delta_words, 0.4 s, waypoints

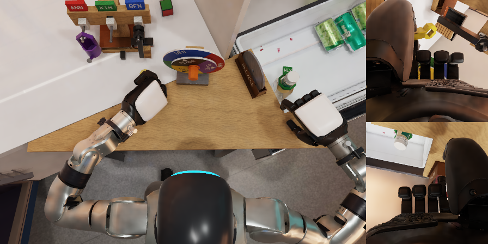R 283 800 165, -57 81 16, -48 -49 73, 36, tips -65 74 187, -70 128 192, -56 85 122, -74 95 116, -93 101 109. L -101 823 252, 1 78 63, -94 22 -27, 15, tips -24 -78 193, -25 -114 197, -29 -83 134, -49 -87 131, -70 -93 128. Camera 878, 0 98 18, 100 0 0

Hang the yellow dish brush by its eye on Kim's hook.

R right 0 open 1t500501500i500499500 L left 13 up 29 away 28 tipaway 23 tipleft 2 close 15t500500500i500500500
